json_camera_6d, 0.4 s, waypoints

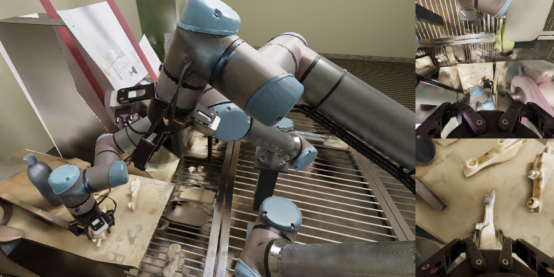R -392 344 789, 1 78 62, 94 -22 25, 60. L -129 34 479, -45 64 63, -26 58 -77, 88. Camera 768, -1 -79 -62
{"right": {"position": [-0.392, 0.344, 0.789], "rotation": [-0.334, -0.584, 0.740, 0.943, -0.216, 0.255], "gripper": 0.060}, "left": {"position": [-0.129, 0.034, 0.479], "rotation": [0.855, 0.510, 0.092, -0.263, 0.580, -0.771], "gripper": 0.088}}

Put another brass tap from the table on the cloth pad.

{"right": {"position": [-0.392, 0.345, 0.790], "rotation": [-0.334, -0.577, 0.745, 0.943, -0.218, 0.253], "gripper": 0.000}, "left": {"position": [-0.129, 0.034, 0.479], "rotation": [0.855, 0.510, 0.092, -0.263, 0.580, -0.771], "gripper": 0.088}}
